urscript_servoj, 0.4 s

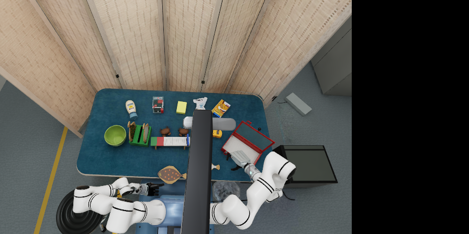R joints 53 -56 -49 -110 -77 83 16, 271 -320 138, -24 53 -81, 96 28 -10, 53, tips -32 68 138, -36 135 137, -30 80 72, -46 84 67, -64 89 60. L joints -14 -90 -20 -105 134 -25 -147, 160 95 2, 50 -87 0, 1 1 -100, 23, tips 34 81 133, 39 120 131, 32 81 71, 49 85 65, 66 90 57. Camera 4 31 1297, 45 -1 -89, 2 -100 2
servoj([0.9325, -0.9813, -0.8586, -1.9139, -1.3515, 1.4475, 0.2848]) # right
rq_move(114) # right
set_thumb([-0.032, 0.068, 0.138]) # right
set_index([-0.036, 0.135, 0.137]) # right
set_middle([-0.030, 0.080, 0.072]) # right
set_ring([-0.046, 0.084, 0.067]) # right
set_little([-0.064, 0.089, 0.060]) # right
servoj([-0.2496, -1.5632, -0.3470, -1.8367, 2.3347, -0.4277, -2.5596]) # left
rq_move(194) # left
set_thumb([0.034, 0.081, 0.133]) # left
set_index([0.039, 0.120, 0.131]) # left
set_middle([0.032, 0.081, 0.071]) # left
set_ring([0.049, 0.085, 0.065]) # left
set_little([0.066, 0.090, 0.057]) # left

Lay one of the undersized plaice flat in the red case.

rq_move(95) # right
set_index([-0.036, 0.134, 0.137]) # right
servoj([-0.3936, -1.5162, -0.1939, -1.8332, 2.5569, -0.2960, -2.9229]) # left
rq_move(175) # left
